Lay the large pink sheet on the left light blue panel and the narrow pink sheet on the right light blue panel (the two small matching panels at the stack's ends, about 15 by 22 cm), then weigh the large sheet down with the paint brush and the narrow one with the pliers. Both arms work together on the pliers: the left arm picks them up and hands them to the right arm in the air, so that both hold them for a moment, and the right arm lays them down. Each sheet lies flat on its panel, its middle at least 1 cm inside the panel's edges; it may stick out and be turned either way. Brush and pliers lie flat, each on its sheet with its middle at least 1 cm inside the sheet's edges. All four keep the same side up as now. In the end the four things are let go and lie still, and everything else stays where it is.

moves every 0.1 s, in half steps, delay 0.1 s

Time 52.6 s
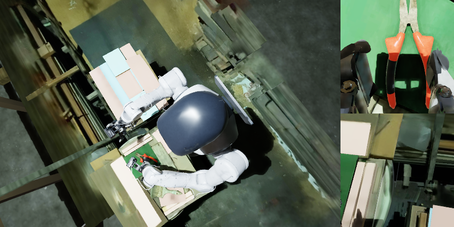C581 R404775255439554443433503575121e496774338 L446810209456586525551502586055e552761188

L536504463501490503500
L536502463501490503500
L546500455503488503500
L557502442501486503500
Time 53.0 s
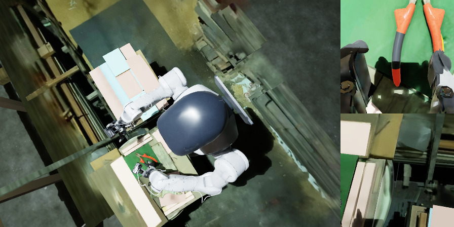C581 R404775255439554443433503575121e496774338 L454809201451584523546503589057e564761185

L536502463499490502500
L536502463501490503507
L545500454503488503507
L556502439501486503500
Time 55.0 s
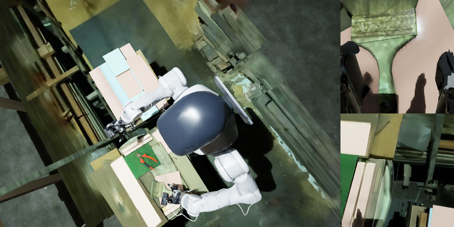C581 R404775255439554443433503575121e496774338 L494806160435575508516503599074e608744181

L526504476
L522504481500496500500
L518504484
L517504486
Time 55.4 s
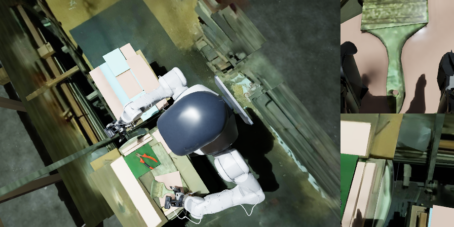C581 R404775255439554443433503575121e496774338 L497806156434575506513503599076e611742181

L515504485500496500500
L515504487
L515504487
L512504488
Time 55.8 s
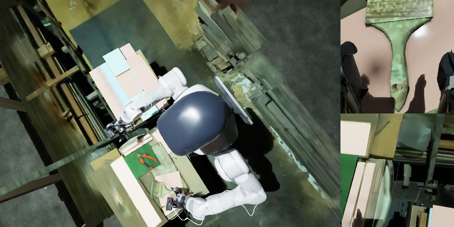C581 R404775255439554443433503575121e496774338 L500806154433574505512503599076e612741182

L510504491
L506504496
L505502498
L503502497
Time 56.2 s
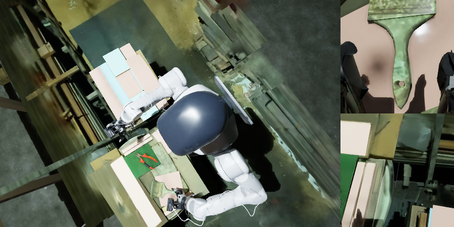C581 R404775255439554443433503575121e496774338 L501806153433574505512503599076e613740181

L503502497
L503502497
L503502497
L503502497
L503502497
L503502497
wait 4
L502528501500498500500
L504552502
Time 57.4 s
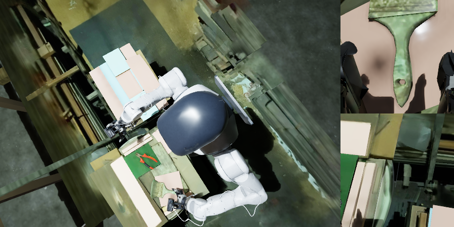C581 R404775255439554443433503575121e496774338 L501807153433574504511504599076e613741182

L503544508
L500534504
L498534504
L502536505
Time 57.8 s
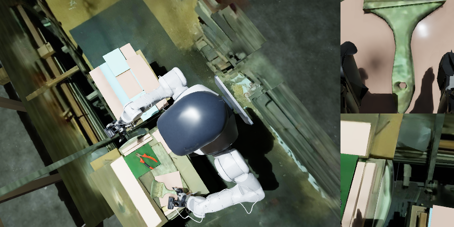C581 R404775255439554443433503575121e496774338 L502816153433574504510504599076e611743183

L500526504
L498522504
L498520504
L498516504
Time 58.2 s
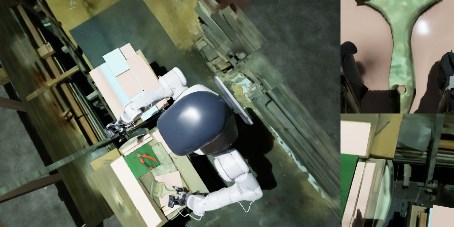C581 R404775255439554443433503575121e496774338 L502821153433575504510504599076e610745184

L497510503
L496510505
L496512505
L498514504
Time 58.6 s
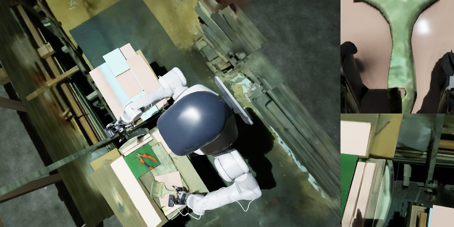C581 R404775255439554443433503575121e496774338 L502824153434575504510504599076e609746185

L498510504
L498506504500500500460
L496502505500500500460
L498502504500500500460
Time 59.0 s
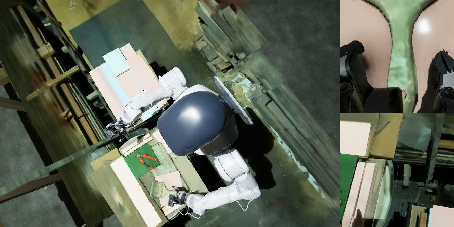C581 R404775255439554443433503575121e496774338 L502825153433574504510504599060e609747185

L499504506502500501460
L499504506502500501460
L500504504500500500460
L500504504
